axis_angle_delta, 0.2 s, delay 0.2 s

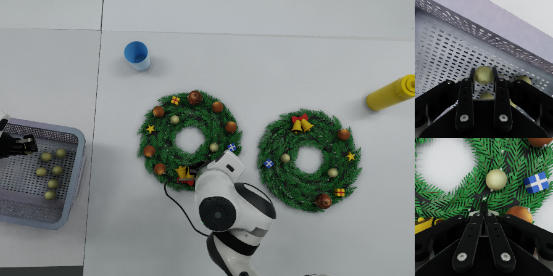R 486 -15 33, 35 4 -94, 8 -100 -1, 0. L 505 518 82, -1 -1 -100, 31 -95 1, 28. Camera 435 1 867, 15 -1 -99, 2 -100 1

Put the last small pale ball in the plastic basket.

right position: -0.1 -0.6 -1.4; rotation: -0.64 0.65 -0.41 0.8; gripper: 0.0
left position: 0.4 0.1 -2.1; rotation: 0.63 -0.33 -0.70 1.6; gripper: 4.4
